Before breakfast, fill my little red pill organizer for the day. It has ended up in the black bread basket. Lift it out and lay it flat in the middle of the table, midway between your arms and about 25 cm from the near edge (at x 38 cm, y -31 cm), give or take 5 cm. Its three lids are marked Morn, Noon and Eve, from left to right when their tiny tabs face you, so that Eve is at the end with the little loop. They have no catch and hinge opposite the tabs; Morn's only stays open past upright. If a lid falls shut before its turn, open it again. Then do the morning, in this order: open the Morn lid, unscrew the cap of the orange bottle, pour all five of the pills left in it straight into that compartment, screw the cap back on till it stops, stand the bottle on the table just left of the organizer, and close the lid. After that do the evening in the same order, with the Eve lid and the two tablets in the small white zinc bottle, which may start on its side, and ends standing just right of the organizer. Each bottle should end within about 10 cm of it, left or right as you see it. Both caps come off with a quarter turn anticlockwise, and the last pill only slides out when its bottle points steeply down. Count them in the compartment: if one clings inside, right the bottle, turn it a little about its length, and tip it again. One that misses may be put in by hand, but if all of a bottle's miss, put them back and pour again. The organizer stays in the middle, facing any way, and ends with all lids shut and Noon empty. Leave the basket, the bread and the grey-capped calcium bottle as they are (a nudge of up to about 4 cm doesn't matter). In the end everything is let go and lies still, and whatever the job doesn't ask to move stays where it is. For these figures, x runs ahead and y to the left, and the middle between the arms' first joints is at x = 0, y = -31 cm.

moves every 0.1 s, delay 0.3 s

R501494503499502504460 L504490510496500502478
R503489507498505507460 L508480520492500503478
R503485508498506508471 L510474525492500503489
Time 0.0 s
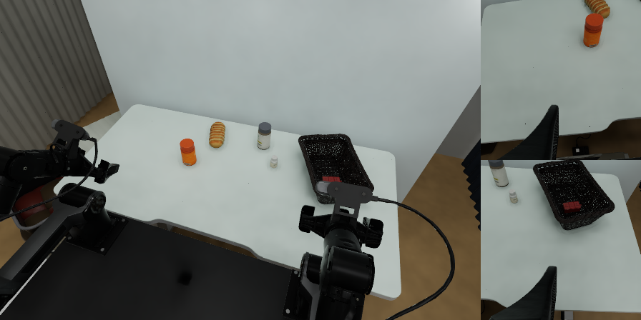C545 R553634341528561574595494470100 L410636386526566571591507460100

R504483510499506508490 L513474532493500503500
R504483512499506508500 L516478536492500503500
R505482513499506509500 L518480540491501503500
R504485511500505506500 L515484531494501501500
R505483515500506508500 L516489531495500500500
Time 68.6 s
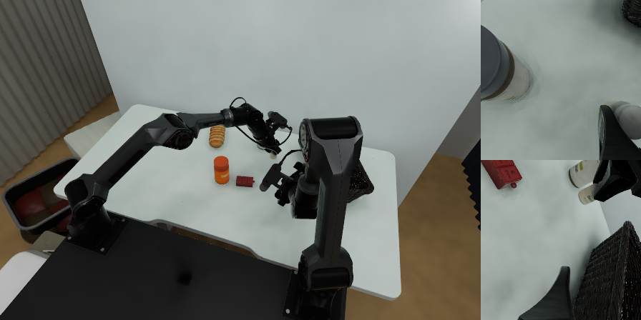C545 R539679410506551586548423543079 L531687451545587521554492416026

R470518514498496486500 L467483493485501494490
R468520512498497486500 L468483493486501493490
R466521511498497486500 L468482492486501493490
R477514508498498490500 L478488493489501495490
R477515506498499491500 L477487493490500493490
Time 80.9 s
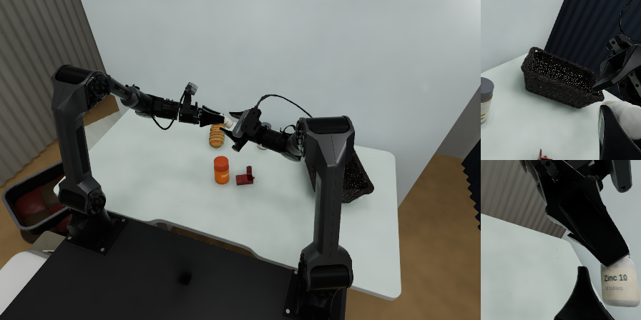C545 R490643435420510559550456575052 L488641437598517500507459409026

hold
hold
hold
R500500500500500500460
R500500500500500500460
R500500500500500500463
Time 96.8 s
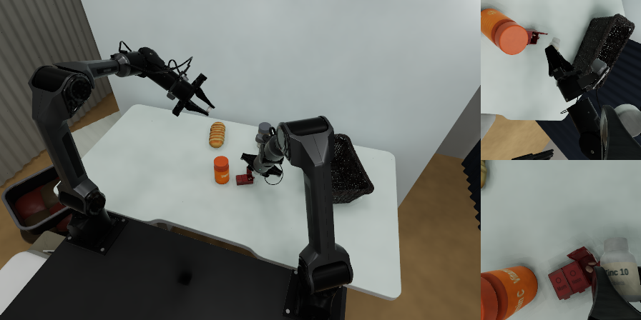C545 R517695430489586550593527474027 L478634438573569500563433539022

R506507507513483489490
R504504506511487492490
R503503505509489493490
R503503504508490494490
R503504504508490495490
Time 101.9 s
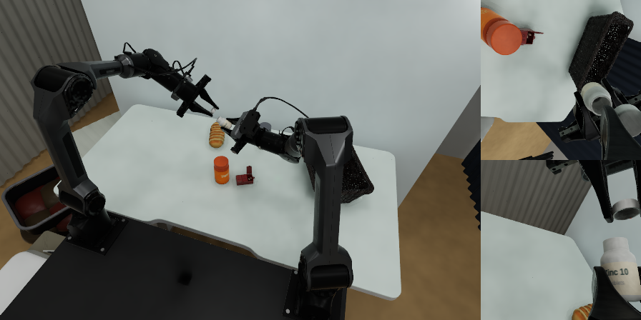C545 R489645434420512559550458576027 L481635438573568500563432538022

R501498502 L501502500
hold
hold
hold
hold
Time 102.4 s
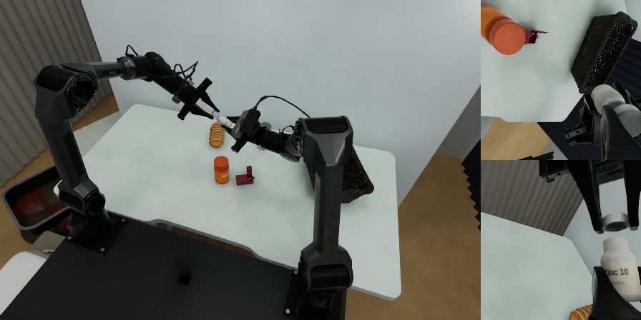C545 R489644435420511559550457575027 L482638437573569500564433539022

L502502498
L504504496
L505506496
L506506497
L507506498
L507506499
L506506498
L506505497
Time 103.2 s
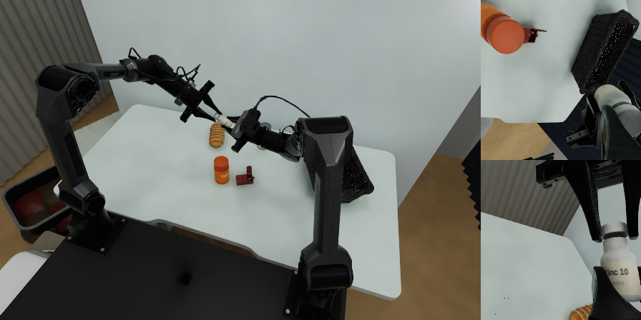C545 R489644435420511559550457575027 L484639436573569500563433539022

L506505497
L504504498
L503503497
L502502497516515496490
L501501497534529492490
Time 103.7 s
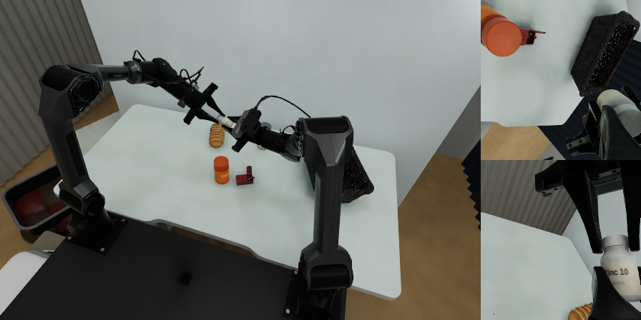C545 R490644436420511560550457575027 L486641437573569501563433539022

L501501496547540489490
R498499499 L500499496552543488490
R498497499 L500497496553544488490
R498498499 L500497496553545488490
R498498499 L499498496553545488490
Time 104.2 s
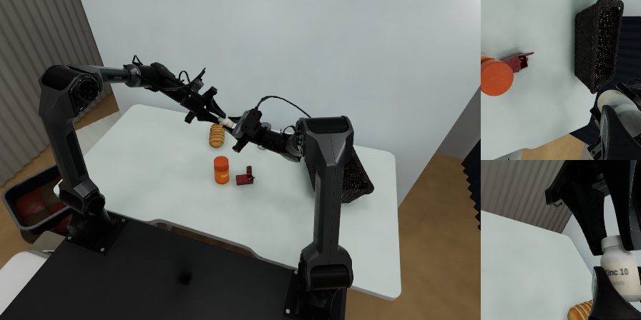C545 R491645436421512560550457575027 L487641437579561502560422482022

R498499499 L499498495553545488490
L500498496537532491490
L500499497520518495490
L500499497510509498490
L500499497508507500490
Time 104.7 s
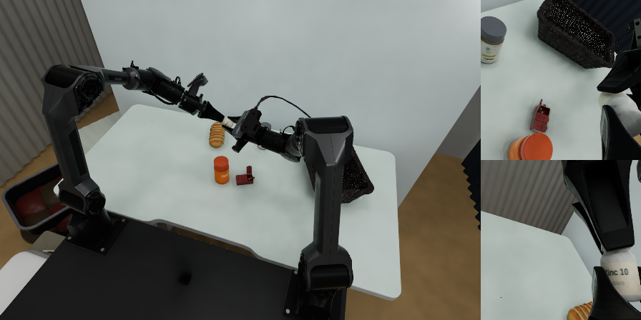C545 R490645436421511560550456574027 L487641437586550494520455413022

L500499497506507500490
L500499497506506500490
L500499497505506500490
L499499497504504500490
L499499497503503500490
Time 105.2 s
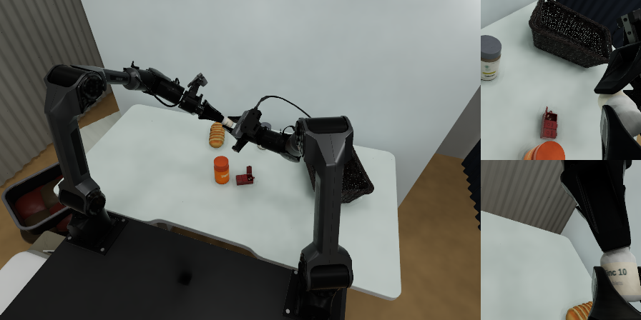C545 R490645436421511560551457575027 L487641437586550492516459410022

L500499497
L500499497
L500499498
L500499498
L500499498
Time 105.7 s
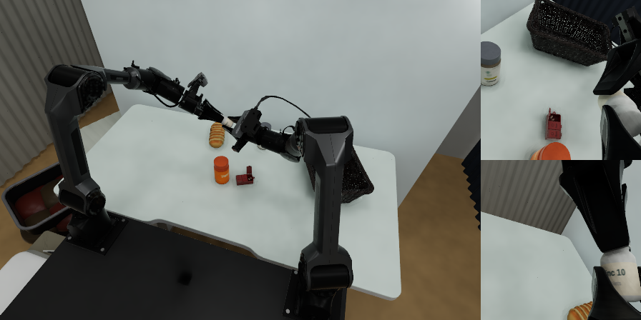C545 R490645436421511560551458575027 L487641437586550492513463408022

hold
L500500498
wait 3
R501499500501500499540
R501500500501500499540
R501500501501500499540
R503502502501501498526 L499498505497496500490
R503503502501501498511 L499498506497495500490
R503503502 L499498506497496499490
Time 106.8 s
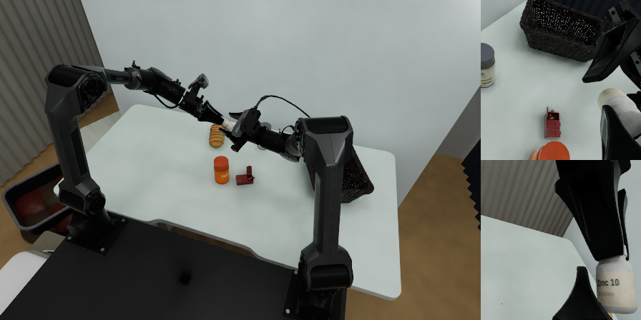C545 R489644435420510559551459576069 L487641435585551489508465407022

R503503502 L499498506498497499490
R502503501 L500499505
R501502501 L500499503
R513501492 L500500502
R524498482
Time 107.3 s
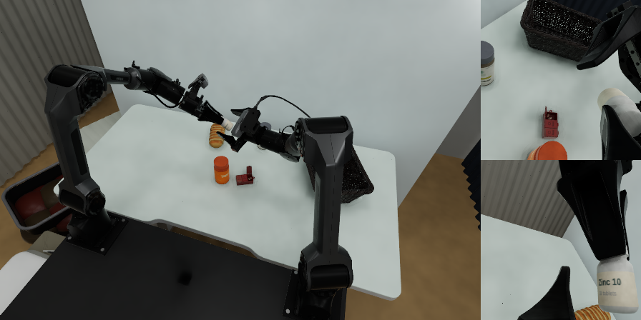C545 R489644435420510559550457575079 L487641435586550490511463408022

R527497479
R523489473501501500500
R519482469502501499500
R517479468503501499500
R514475468504502499500 L506509500499502505490
